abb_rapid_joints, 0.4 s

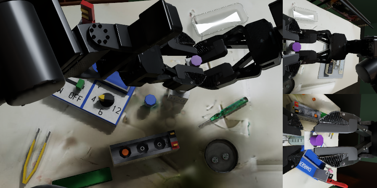R joints -75 -52 112 -68 -58 -33 65, 418 -160 140, -20 86 -48, 97 23 0, 20. L joints -50 27 -60 -113 46 53 -13, 414 -149 197, 19 -80 -57, -97 -23 -1, 29. Camera 139 7 857, 31 -8 -95, -2 -100 8
T_ROB_R: MoveAbsJ [-75.2,-52.0,111.6,-67.7,-58.5,-32.7,65.4], vmax, fine, tool0;
T_ROB_R: g_MoveTo 19.9;
T_ROB_L: MoveAbsJ [-49.6,26.9,-59.8,-112.7,46.2,53.0,-13.1], vmax, fine, tool0;
T_ROB_L: g_MoveTo 28.6;

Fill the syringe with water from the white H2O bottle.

T_ROB_R: MoveAbsJ [-72.0,-49.3,111.4,-62.6,-58.8,-35.6,65.7], vmax, fine, tool0;
T_ROB_R: g_MoveTo 6.7;
T_ROB_L: MoveAbsJ [-48.0,27.2,-61.8,-110.5,43.7,49.6,-13.9], vmax, fine, tool0;
T_ROB_L: g_MoveTo 30.1;
